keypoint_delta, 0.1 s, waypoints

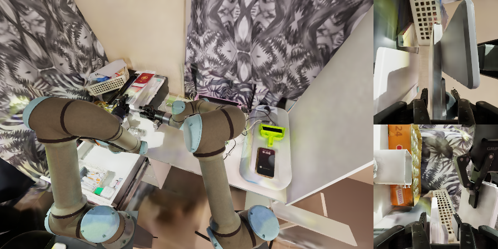R -287 760 741, -92 0 39, 0 -100 0, 42. L -355 665 748, 14 1 99, -6 -100 2, 38. Camera 919, 1 77 63, 100 -1 0

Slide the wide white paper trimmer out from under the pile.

R490502505499505498499496498 L501499500501539499496465500
